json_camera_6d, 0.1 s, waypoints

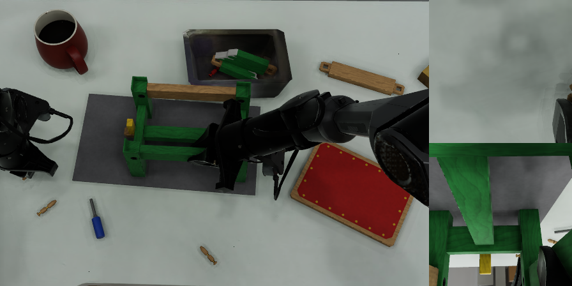R -26 19 939, -68 23 69, -9 91 -39, 14. L -314 43 988, 1 39 92, 93 34 -15, 6. Camera 955, 0 -40 -92
{"right": {"position": [-0.026, 0.019, 0.939], "rotation": [0.725, 0.331, 0.604, -0.090, 0.915, -0.394], "gripper": 0.014}, "left": {"position": [-0.314, 0.043, 0.988], "rotation": [0.377, -0.852, 0.363, 0.926, 0.344, -0.155], "gripper": 0.006}}

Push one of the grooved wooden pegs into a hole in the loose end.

{"right": {"position": [-0.021, 0.024, 0.943], "rotation": [0.730, 0.336, 0.595, -0.091, 0.911, -0.403], "gripper": 0.000}, "left": {"position": [-0.299, 0.005, 0.977], "rotation": [0.767, -0.587, 0.261, 0.642, 0.701, -0.310], "gripper": 0.000}}
